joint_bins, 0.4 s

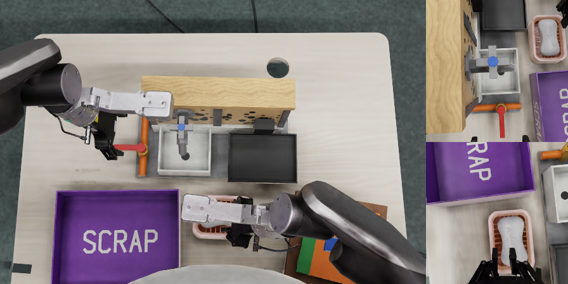R joints 12 37 -52 -117 -16 57 51, 243 -32 96, 7 41 -91, 99 -13 1, 17. L joints -90 43 121 -89 -38 27 -44, 407 173 142, -1 -24 -97, -100 6 0, 68. Camera 145 -1 1092, 25 0 -97, -1 -100 0

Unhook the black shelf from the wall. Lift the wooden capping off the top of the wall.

99 125 169 124 138 118 118 65 119 142 114 120 132 129 108 254
